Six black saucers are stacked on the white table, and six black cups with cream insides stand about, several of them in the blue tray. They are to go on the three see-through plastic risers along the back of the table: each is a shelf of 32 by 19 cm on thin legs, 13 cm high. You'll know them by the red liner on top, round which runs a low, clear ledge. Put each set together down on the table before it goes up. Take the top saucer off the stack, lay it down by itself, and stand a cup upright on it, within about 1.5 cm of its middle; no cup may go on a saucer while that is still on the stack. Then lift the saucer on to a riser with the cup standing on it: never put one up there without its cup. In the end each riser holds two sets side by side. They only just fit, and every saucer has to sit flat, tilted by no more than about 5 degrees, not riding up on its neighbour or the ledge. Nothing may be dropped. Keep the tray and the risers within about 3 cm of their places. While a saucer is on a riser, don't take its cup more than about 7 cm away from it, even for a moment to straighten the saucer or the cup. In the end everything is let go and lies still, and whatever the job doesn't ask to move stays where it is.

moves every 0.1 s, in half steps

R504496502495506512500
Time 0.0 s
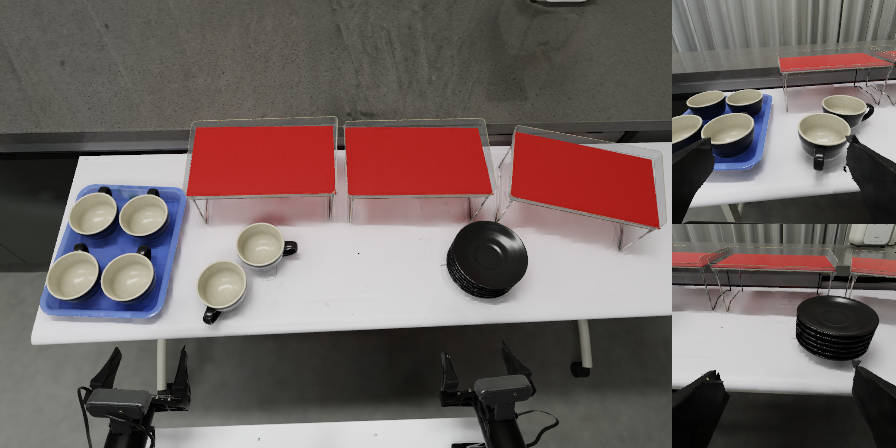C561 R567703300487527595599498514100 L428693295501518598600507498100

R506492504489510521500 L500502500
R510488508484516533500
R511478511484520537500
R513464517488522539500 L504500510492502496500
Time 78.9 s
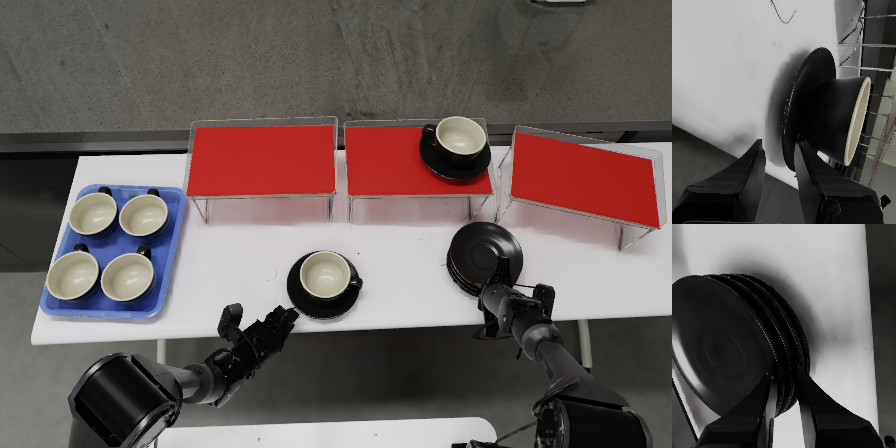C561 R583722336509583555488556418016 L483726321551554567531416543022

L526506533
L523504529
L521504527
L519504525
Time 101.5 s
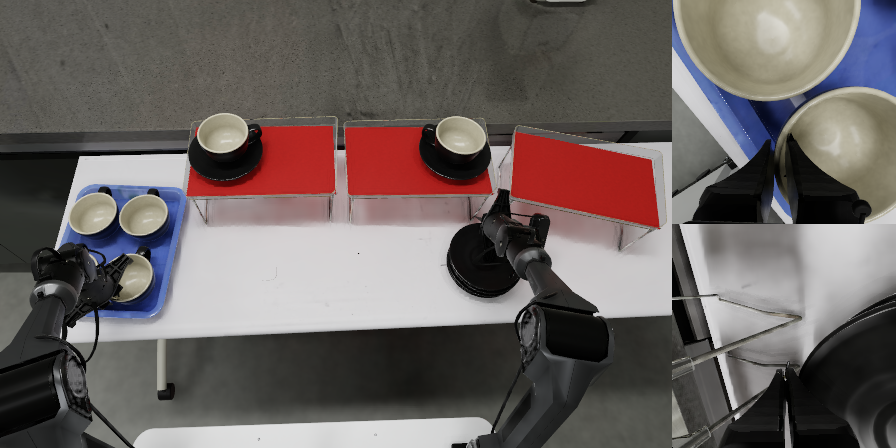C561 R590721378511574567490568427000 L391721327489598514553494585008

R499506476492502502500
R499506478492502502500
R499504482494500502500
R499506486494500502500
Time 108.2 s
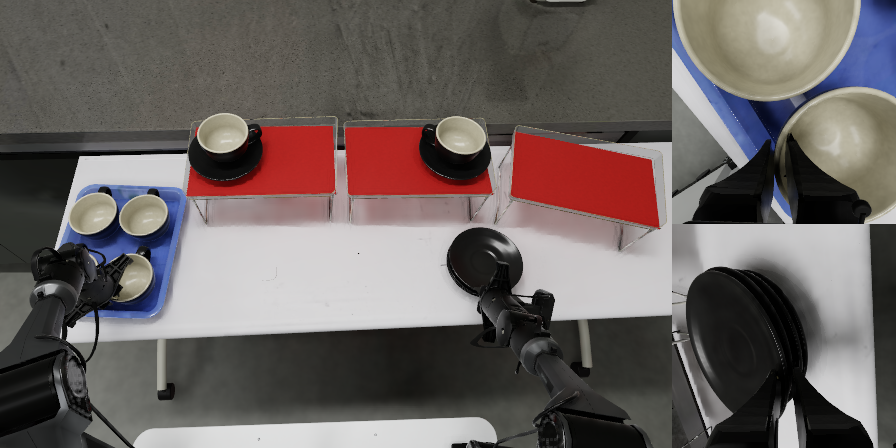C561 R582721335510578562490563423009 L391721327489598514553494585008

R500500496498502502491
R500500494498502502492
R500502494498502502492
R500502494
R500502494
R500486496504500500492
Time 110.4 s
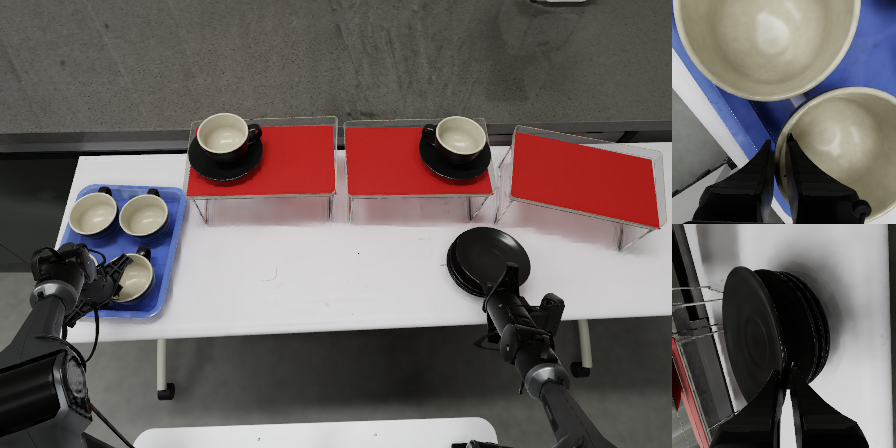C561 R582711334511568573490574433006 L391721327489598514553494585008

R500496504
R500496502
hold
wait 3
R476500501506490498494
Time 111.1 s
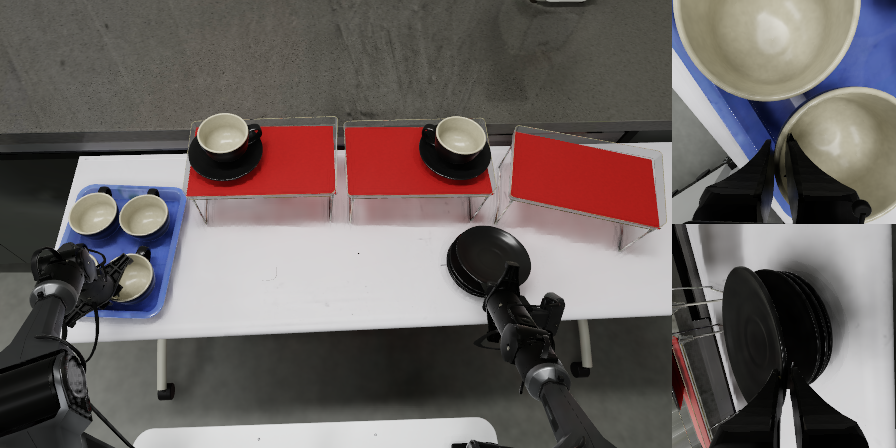C561 R582711334511567573490574434006 L391721327489598514553494585008

R454498502514484497494
R428498496520474497494
R416500492520470499494
R428502490516476501494
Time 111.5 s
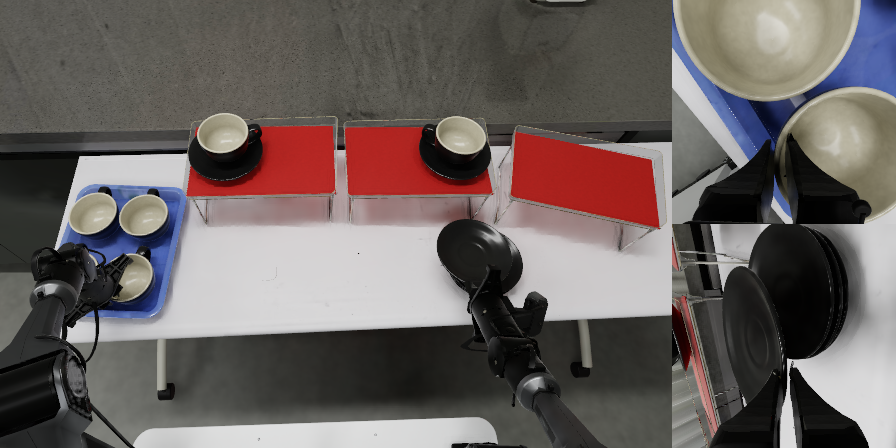C561 R571710335502559581500581441006 L391721327489598514553494585008

R426502494512474501494
R420500496508472500494
R418502498506472500494
R414506496504470500494
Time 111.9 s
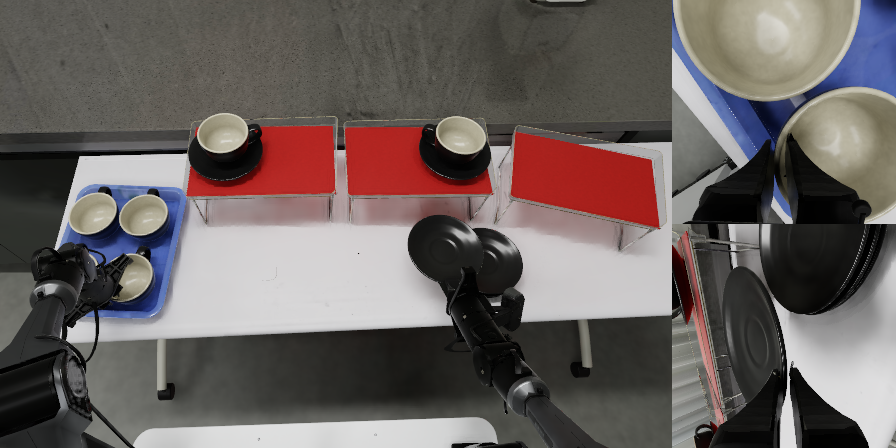C561 R559708334489554583508584447006 L391721327489598514553494585008

R414508494502470500494
R410510494498470500494
R438508495498480500494
R438506495500480500494
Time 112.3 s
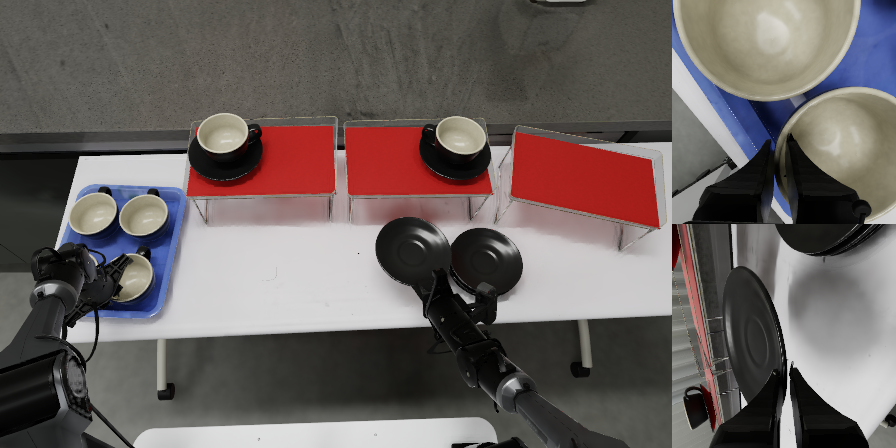C561 R546709333476554581516584449006 L391721327489598514553494585008

R430504491500476500494
R416504488500472500494
R438502493500480500494
R438506491502480500494 L498482502
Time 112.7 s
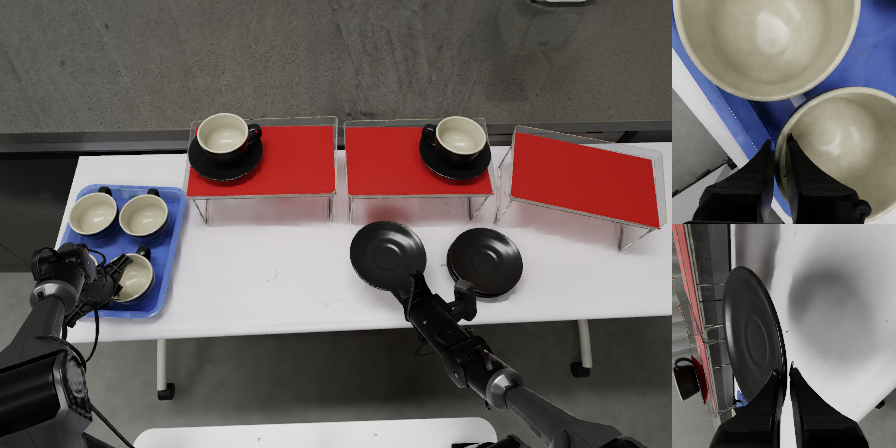C561 R535709331466554577523584451006 L391721328489598514553494585008

R431510487502478500494 L498466502
R423512484502474500494 L500458502502500502493
R426522488502478500494 L506436500502504502493
R434530493502482500494 L510418498502506500493
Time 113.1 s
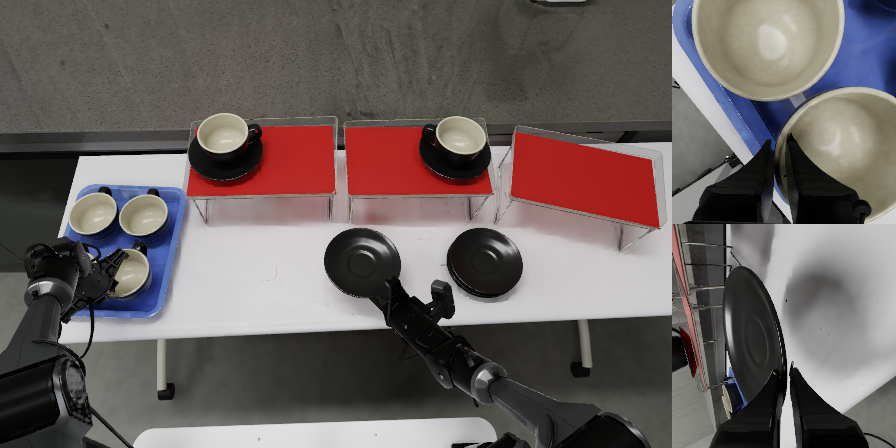C561 R524712329456555572529584454006 L391714328488598514553495585008

R444532495502484500494 L512416497502508500493
R446542495502486502494 L538440498500522500493
R444552495502484502494 L564466497500534500493
R458540496502488502494 L560484499500532500493
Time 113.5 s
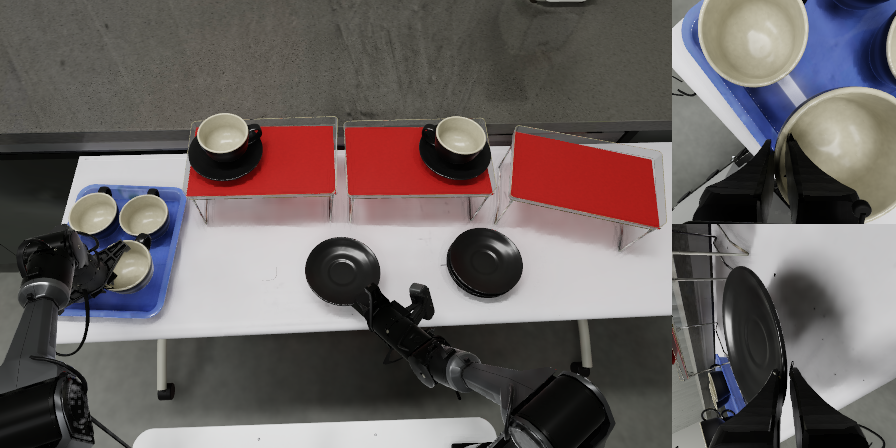C561 R516721328451556567533583456006 L396705329489598516562494579008

R460538492502488502494 L570494501500536498493
R460540490504488504494 L578502502498540498493
R468534492504492504494 L592500511498544500493
R480524493502494504494 L595496519500544500493
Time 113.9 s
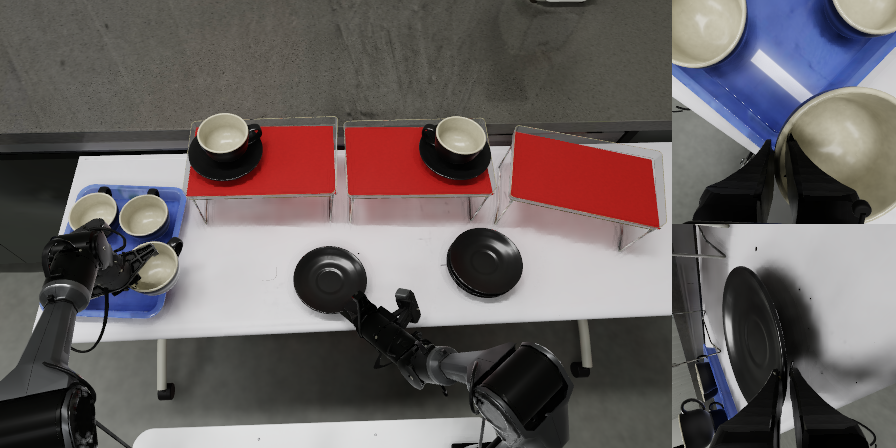C561 R511728326448556565536583457006 L408705330493598517577495563008

R490512496 L581494518500536498493
R494508496 L579492522500532498493
R496508496 L581488526502532498493
R498510496 L587490530500532498493
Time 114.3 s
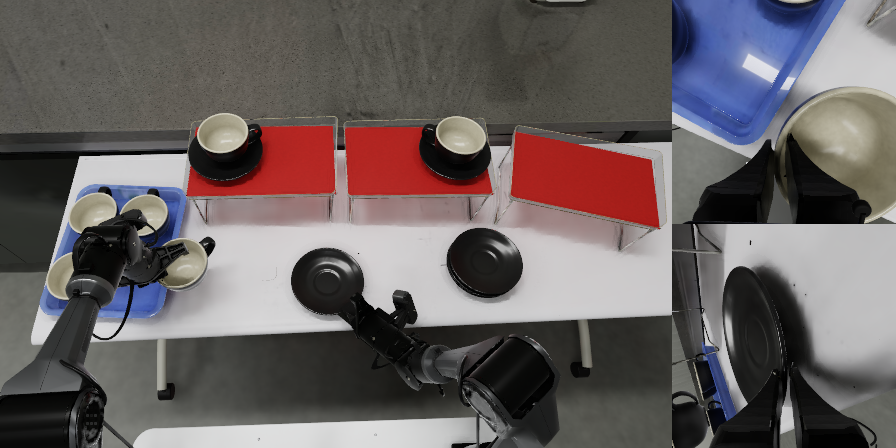C561 R510730327447554565535584458006 L420704334496598519588495548008

R500510494 L565494521500524498493
R500508492 L569494517498524498493
R500506490 L575494516498526500493
R502506490 L589492518498530500493
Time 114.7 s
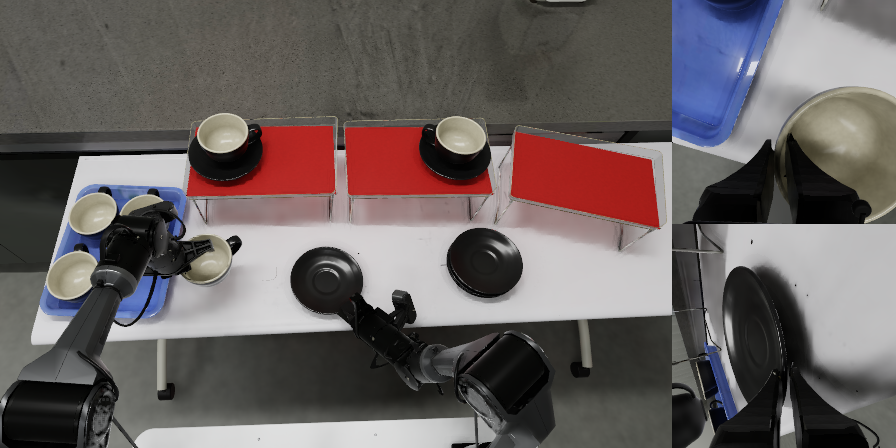C561 R510730327446553566534585459006 L432703338499598519594495535008

R502506490 L572494512500524498493
R502506490498500498514 L570494509500524498493
R502506490498500498510 L578496510500524498493
R504506492498500498507 L591496513500528498493
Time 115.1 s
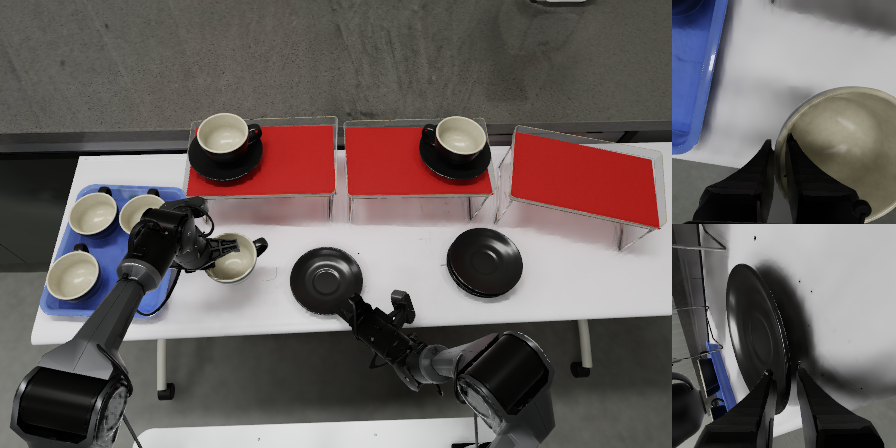C561 R509730327446552566534585460016 L443703340501598519597495522008

R508510492 L574496508500522498493
R513504489 L572498508500520498493
R515498485 L578500508500520498493
R517490483 L590502510500524498493
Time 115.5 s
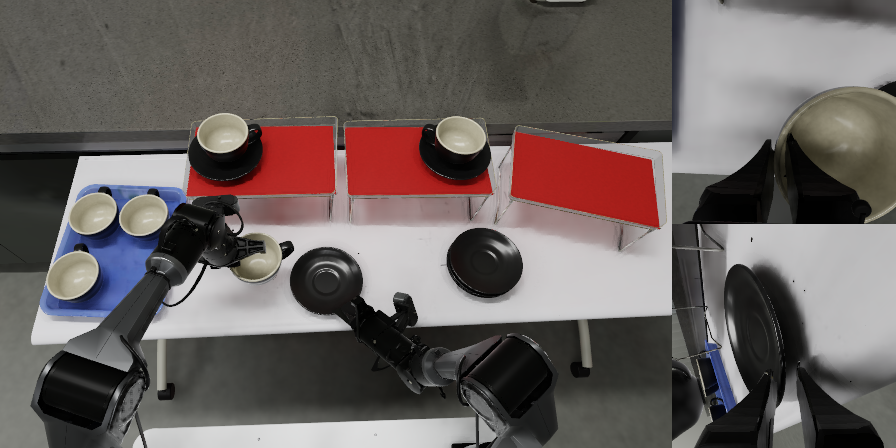C561 R510729325446553566534585460016 L455704342503598518599495510008

R513494487 L572500508500518498493
R515494485 L570502505500516498493
R519494483 L576506506500516498493
R521492479498500498500 L588508508502518498493
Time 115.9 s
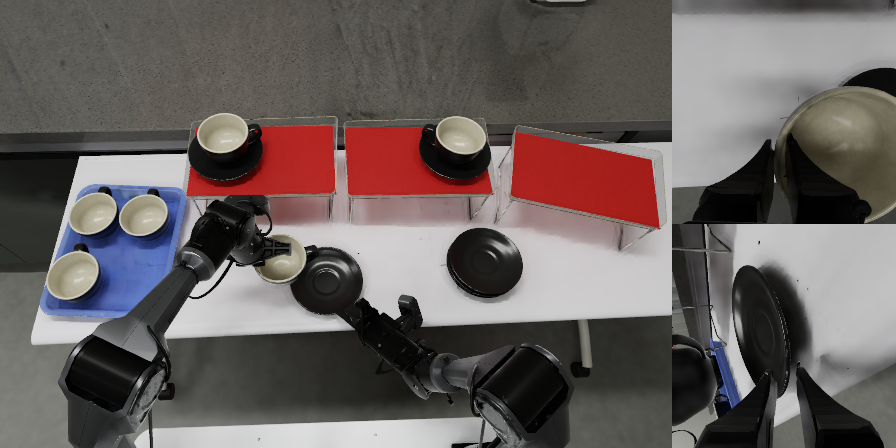C561 R512726323445552566533586461016 L467706344505598517600495501008

R517498483 L570504505502512498493
R515500485498500498506 L564502501502512498493
R513500489500500500506 L560500501502510498493
R510500491 L558498501504510496493
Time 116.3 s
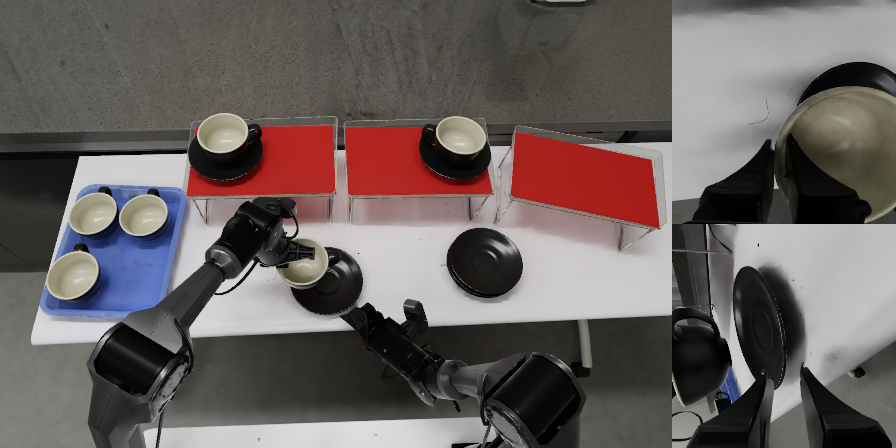C561 R514725321445552566533586461022 L478710345506598516600495494008

R510498493 L552496499504508498493
R508496494502502500500 L544492498504508498493
R506498496 L534488502504506496493
R504502498 L526486499504504496493
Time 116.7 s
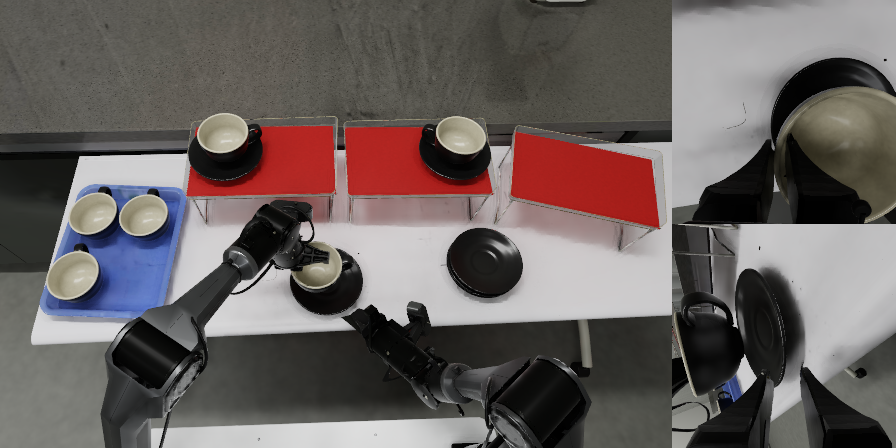C561 R515724320446551567532586461022 L484712345507599516599495490008

R504502500 L522484499504504496493
R502504500 L524484499504504496493
R502504500 L526484499504504496493
R502504500 L526484497504504496493
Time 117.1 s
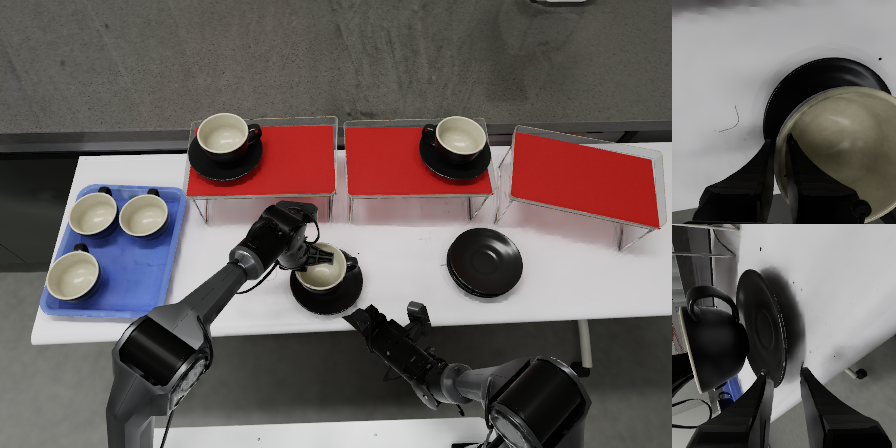C561 R515724320446550567532586461022 L486713345507599515599495489008

R502504500 L526482497504504496493
L520480497504504496493
L514478497504502496493
L510478496
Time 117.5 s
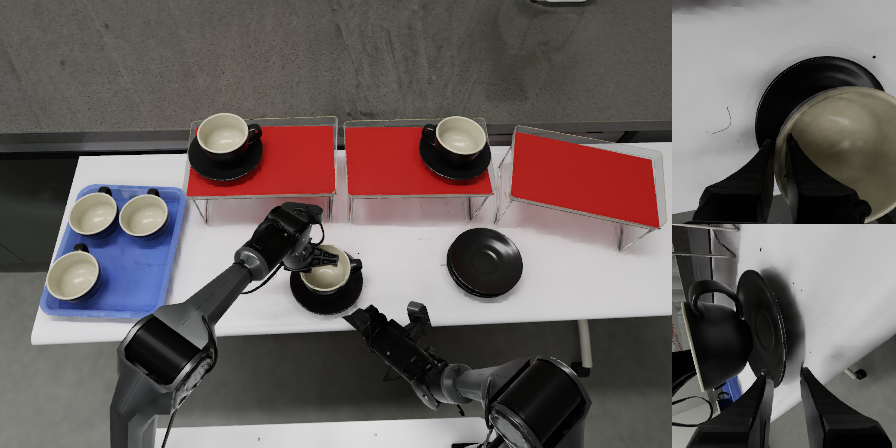C561 R515724320446550567533586462022 L488714345507599515599495487008

L508476498
L508476498
L508478498
L508480496
L506480498
L504484498
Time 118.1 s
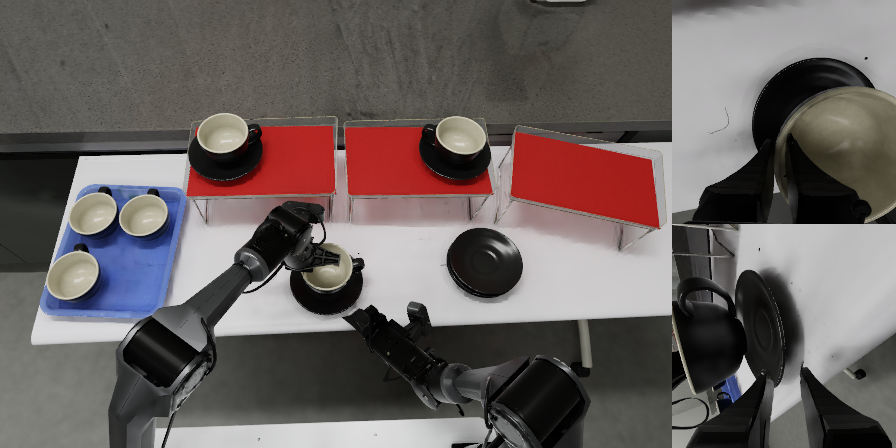C561 R515725320446551567533586461022 L489712345508598517599494487008

L500492500
hold
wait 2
L500518500
L500536502
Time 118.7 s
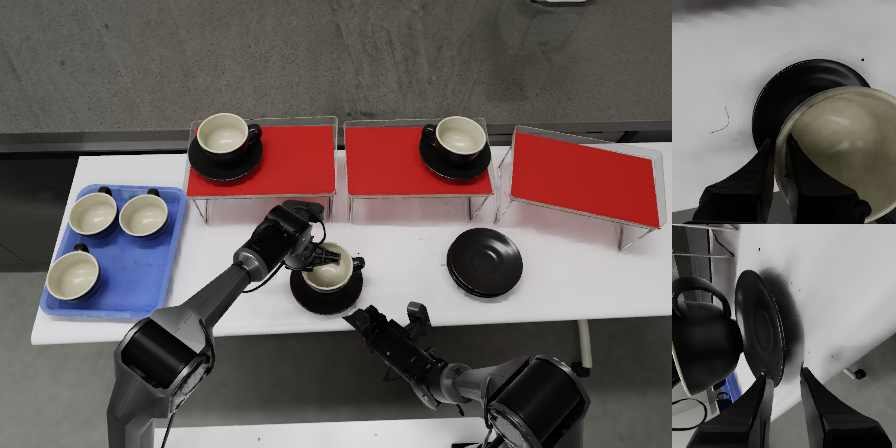C561 R515725320446551567533586461022 L489712345509598517599494487008

L500548502
L500552502
L498548500
L498542500
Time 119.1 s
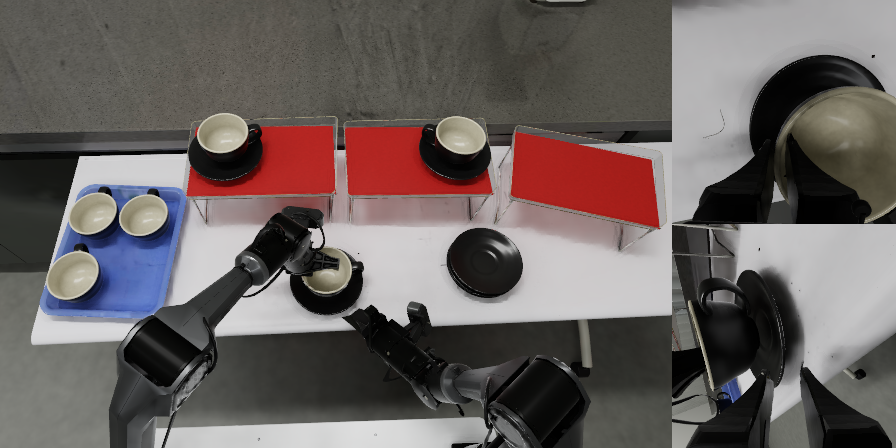C561 R515725320446551567533586461022 L489717345509598517599493487008

L498530500
L500522502
L500518502498500502515
L500516500498500502515
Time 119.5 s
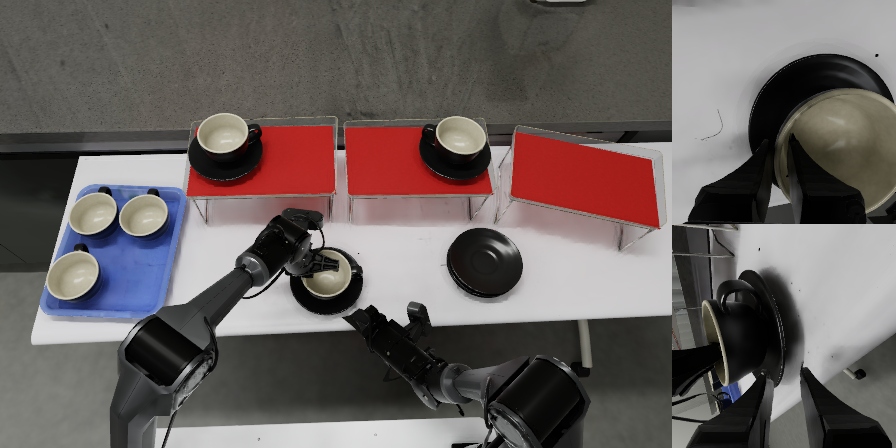C561 R515725320446551567533586461022 L489718345509598518599493487016

L500516500498500502511
L498520498
L496520498
L496518496
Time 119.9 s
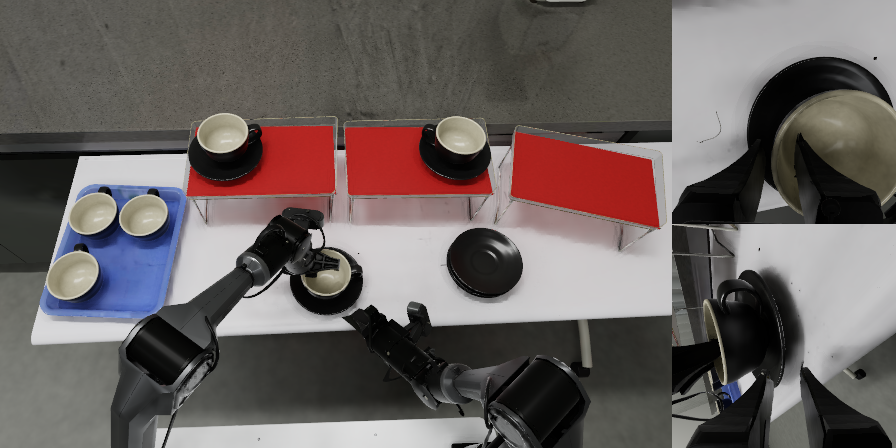C561 R515725320446551567533586461022 L489719345509598518599493487022

L496514496
L496496494
L496478492
L494458490
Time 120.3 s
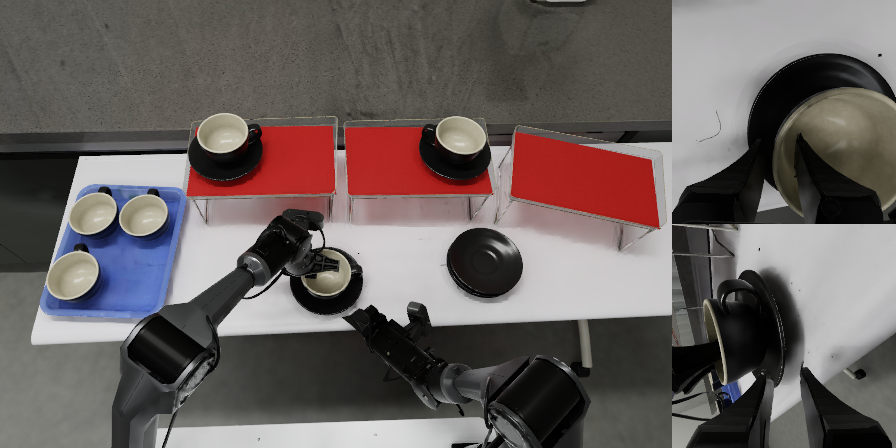C561 R515725320446551567533586461022 L489719344508598517599494487022

L493440488
L495436488
L494444490
L496464492
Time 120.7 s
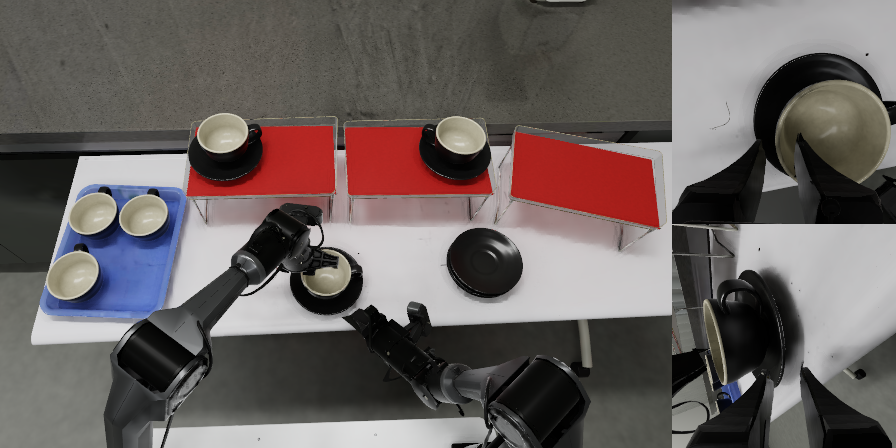C561 R515725320446551567533586461022 L488712343508598517599494487022

L496478494
L498484496
L498486498
L498486498
L498486498
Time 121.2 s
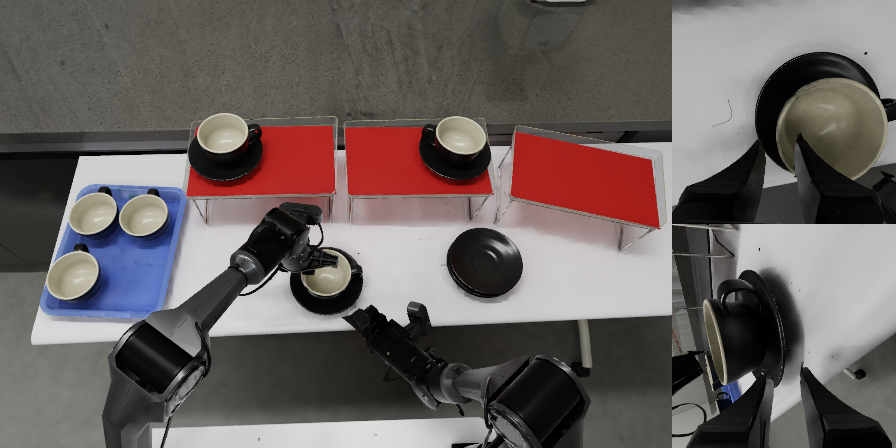C561 R515725320446551567533586461022 L488711343508598516599494487022

L500488498
L500494500
hold
hold
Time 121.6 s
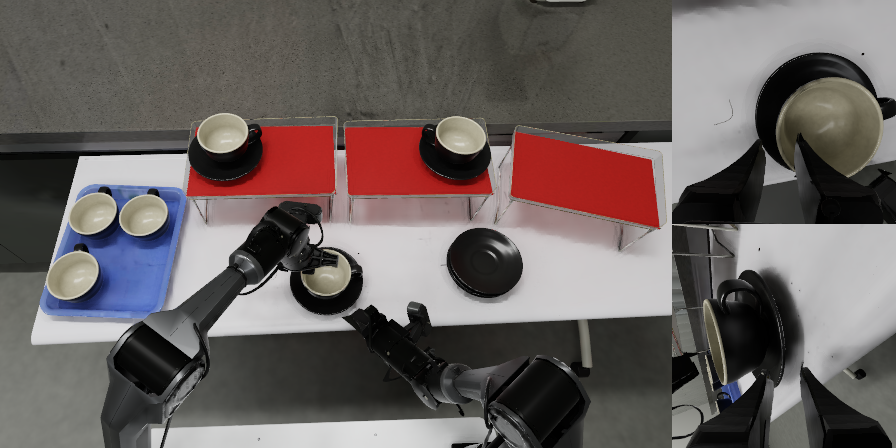C561 R515725320446551567533586461022 L488709343508598517599494487022

hold
R491506514 L476496503502496500500
R483512527 L450494506502494500500
R478510533 L426494506502490500500
R480504533 L409496510502488500500
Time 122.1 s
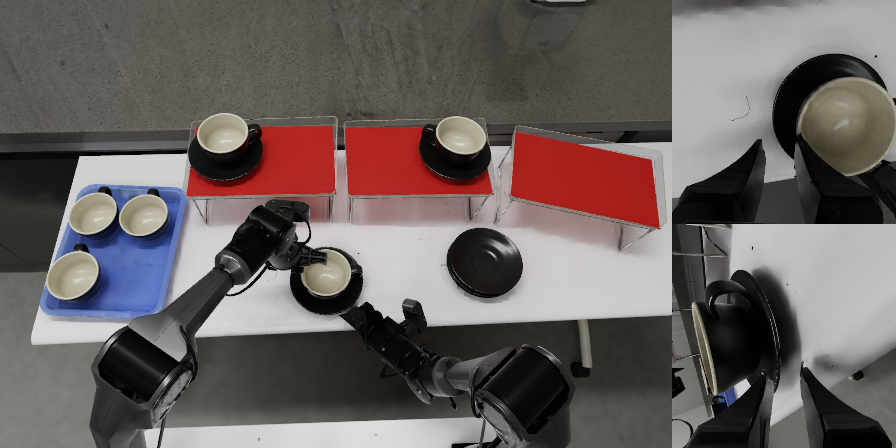C561 R514727322447552566534585460022 L483707343508598517599494490022

R483502529502502504500 L408498507502488500500
R487498521 L436502505502492500500
R489496519 L436504503502492500500
R489496517 L428506500502490498500
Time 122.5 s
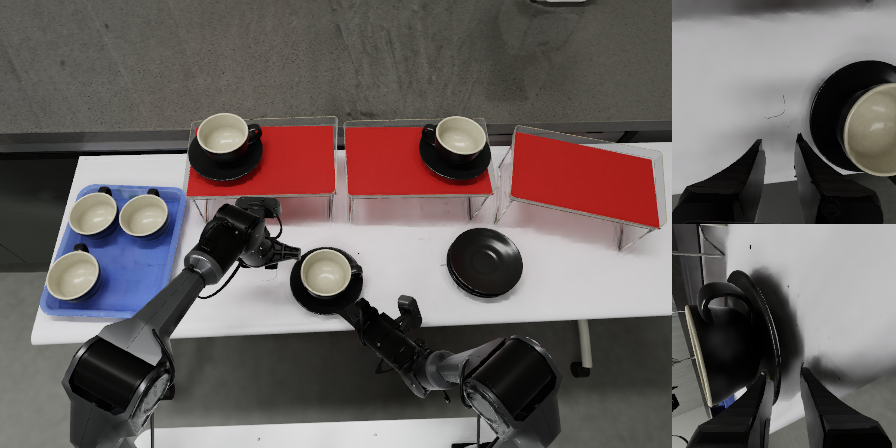C561 R512729325447552566534585460022 L469705343507598519600494496022

R487496519 L416506500500488498500
R489494517 L432508501500490498500
R489494517 L434508501500490500500
R489494517 L428510498500490500500
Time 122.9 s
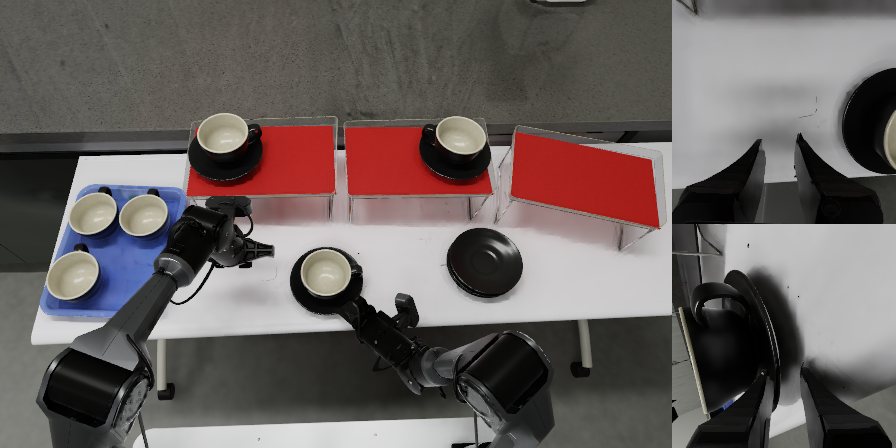C561 R511731326447553566534585460022 L457704343505598520600494502022

R489494519 L416512498500488500500
R489492517 L432514501500490500500
R491490516 L434514501500488498500
R493488512 L428514500500488498500
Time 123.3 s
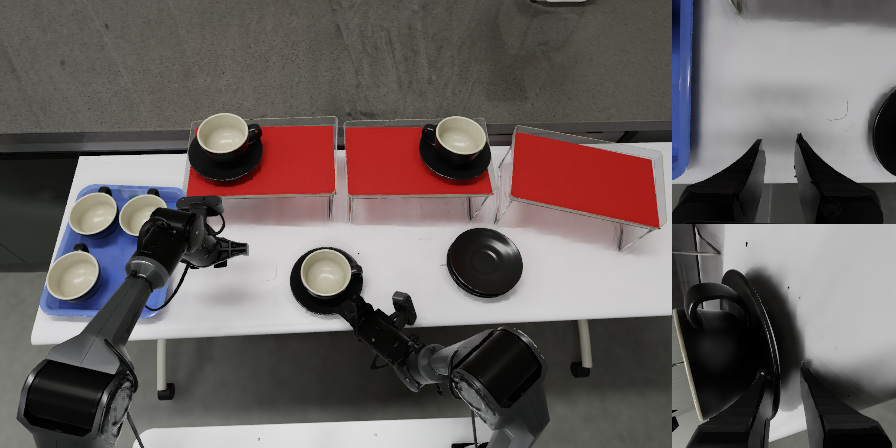C561 R510732327447553566534585460022 L445704342504598522600494508022

R496488510 L416514500500486498500
R496488510 L434516501498488500500
R496488510 L434516499498488500500
R498490508 L428516496498486500500
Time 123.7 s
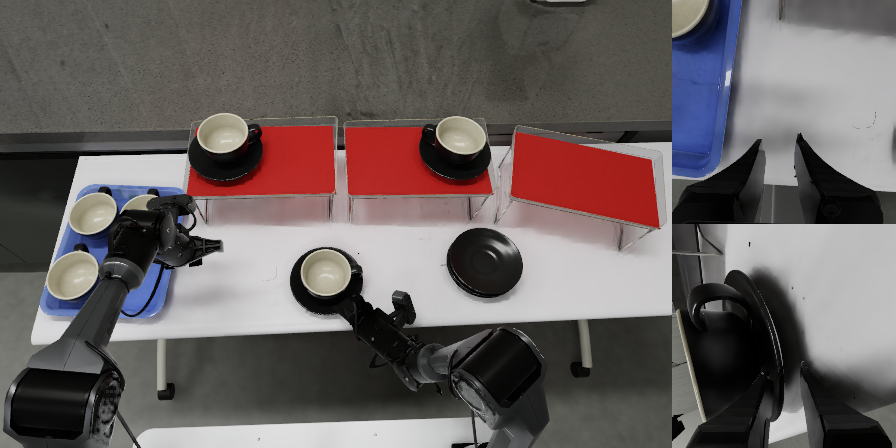C561 R510731328447552567533586460022 L433703342502597522599494515022

R500492506 L414518496498486500500
R500494504 L434518497498488498500
R498494502502498500478 L434518495498488498500
R498496500502498500478 L428516490498488498500
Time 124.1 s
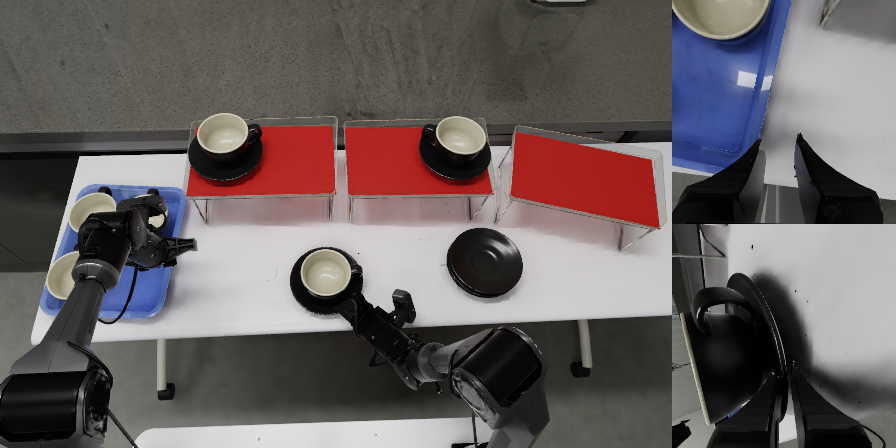C561 R510731329447551567532586460008 L422703341500598522598495521022

R498496500502498500492 L416516488498486498500
R500496502502500502494 L436518489498488498500
R500496502502500502494 L437518485498488498500
R500496500500500502494 L431518481498486498500
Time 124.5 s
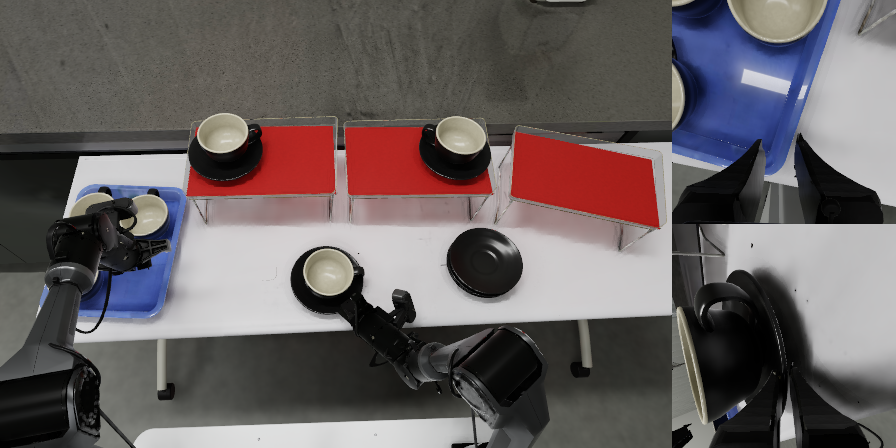C561 R510731328446552567533586460006 L409703339499598522596495529022

R500496500 L419518478498484498500
R500496502 L437518483498488498500
R498486502 L437518485498488498500
R498476502502502502494 L431520485498488496500
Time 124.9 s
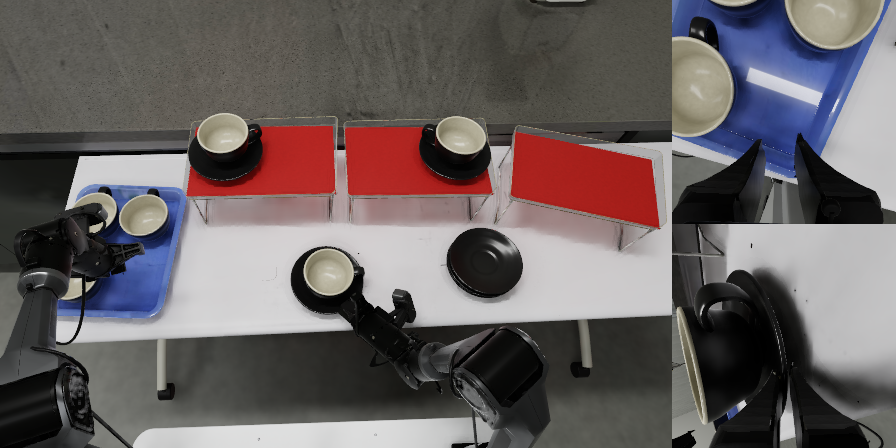C561 R510731328446552566533585460006 L397703336496597522593495536022

R498466502 L419520482498486496500
R496466504 L436520489498488496500
R498458500508500504494 L436522491496488496500
R502448496510500506494 L430524491496488496500
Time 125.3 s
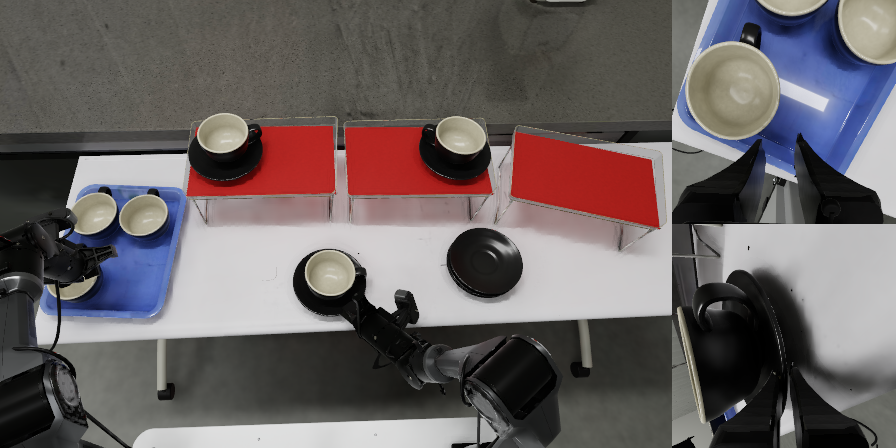C561 R511729327448555565535583457006 L386703333495597522591495542022

R504440492510500506494 L418524488494486496500
R500446498510500506494 L434524491496488496500
R504438500510500506494 L434526491496488494507
R508426498510502506494 L428526488496488494507
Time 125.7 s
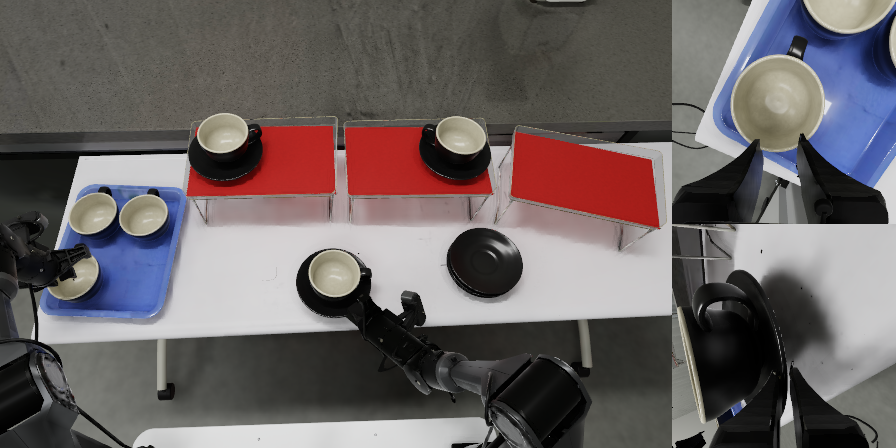C561 R514723324448555565534584457006 L374704331493598521588496548027

R514418499510504506494 L420526488496488494500
R509408512510504506494 L432526489496490494500
R507400528510506504494 L446524491496492494500
R500404538508506504494 L462522492496494494500
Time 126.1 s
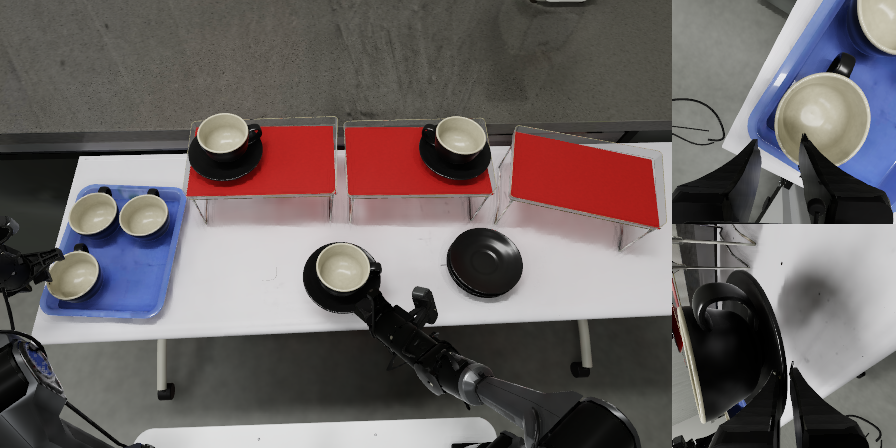C561 R517713324450555566533583456006 L362706329493598519585496553028

R498394538510506506494 L480520497498496494500
R502388534512506507494 L490518498498498494500
R503392528512504505494 L496516500
R507390528512506505494 L500516500
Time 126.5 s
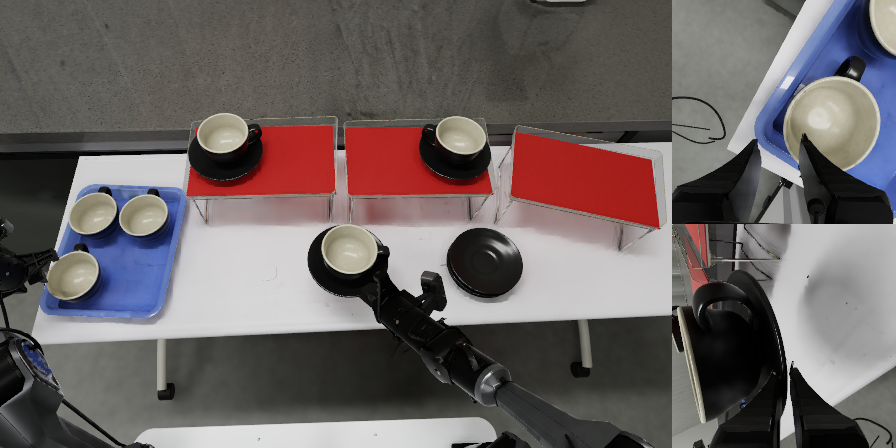C561 R519701327452555568531583454006 L361706329493598518585496553028

R511386529512506505494 L500516500
R511392529512506505494 L500516500
R512392539514508507494 L500512500
R514392551514510507494 L500508500
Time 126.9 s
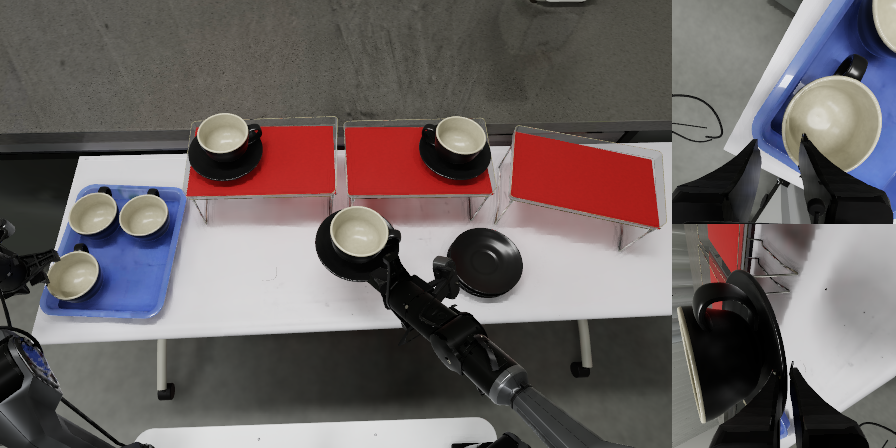C561 R522690331456556571529583453006 L361708329495598518584494554028

R513398553514510505494
R511408567514512505494
R510422581512512505494
R508436582512512505494
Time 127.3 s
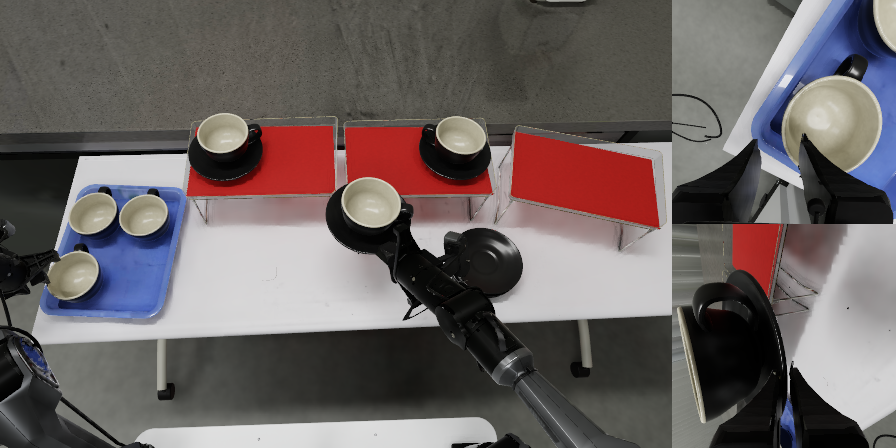C561 R525681339461555574526584452006 L361708329495598518584494554028

R510448587512512503494
R510454591512512503494
R510454589514510505494
R514454591516510505494
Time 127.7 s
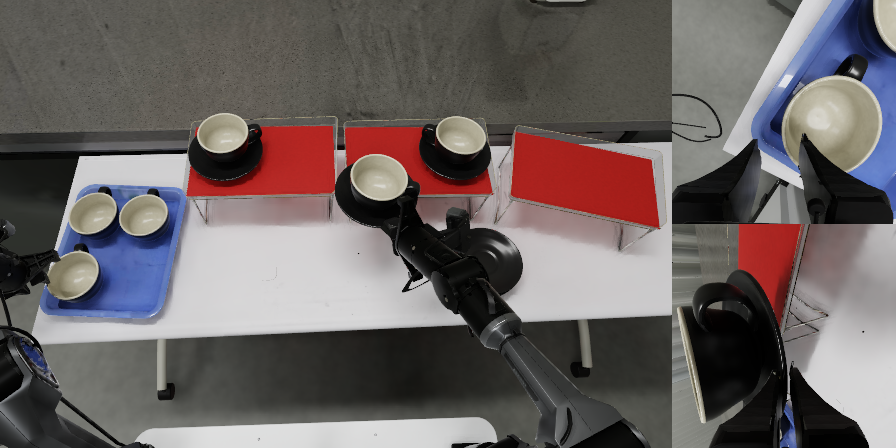C561 R528681351467556576522583448006 L361708329495598518584494554028

R515452593516510503494
R514450587518510505494
R518452587518510505494
R518454585520510505494
